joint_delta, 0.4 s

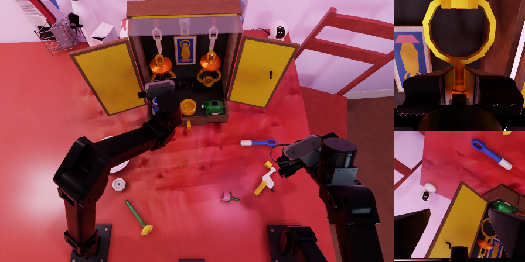R joints 0 45 50 -46 0 -31, 255 -301 227, 76 1 -65, -35 85 -39, 81. L joints -37 116 71 47 -49 0, 508 95 220, 98 22 2, -22 98 -2, 14. Camera -5 -4 861, 43 -2 -90, 0 -100 2

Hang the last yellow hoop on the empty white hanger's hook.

R500500500500500499499 L508521526495502509486
